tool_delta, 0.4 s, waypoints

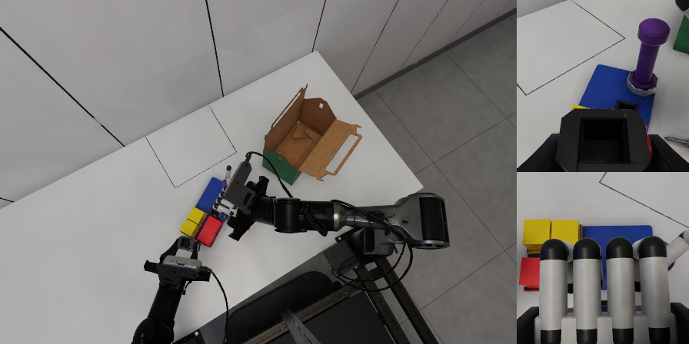R -59 789 174, -52 81 27, 45 -1 89, 68. L -190 846 74, 14 46 87, 99 0 -16, 45. Camera 1038, 0 95 31, 100 0 0

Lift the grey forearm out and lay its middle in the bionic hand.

R502487559501492500459 L470494501503493497456
